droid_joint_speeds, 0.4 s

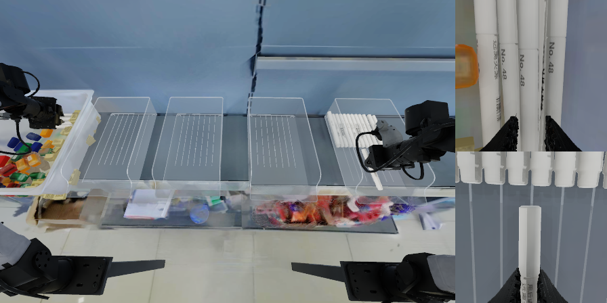R joints -10 94 50 -33 -3 -11, 310 -451 21, 23 0 -97, 0 -100 0, 12. L joints 22 122 85 -23 -5 -72, 470 606 35, 43 26 -86, 89 2 45, 22. Camera 46 -13 560, 49 2 -87, 2 -100 -1

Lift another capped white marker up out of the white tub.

[-0.01, 0.00, 0.00, 0.00, 0.00, 0.00, 1.00, 0.01, 0.00, 0.00, 0.00, 0.00, 0.01, 0.78]
